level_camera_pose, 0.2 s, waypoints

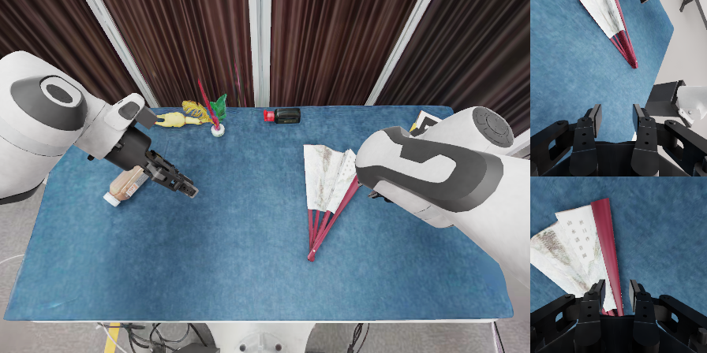R 246 678 260, -21 97 10, 67 21 -71, 29. L -163 568 223, 66 70 -28, 43 -65 -63, 36. Camera 779, -1 92 39, 100 1 0
R562669315479597510567521429029 L459642306566570472543435437036

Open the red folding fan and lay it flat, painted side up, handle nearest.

R560675317476597510573525436029 L461645308573563473543427447036
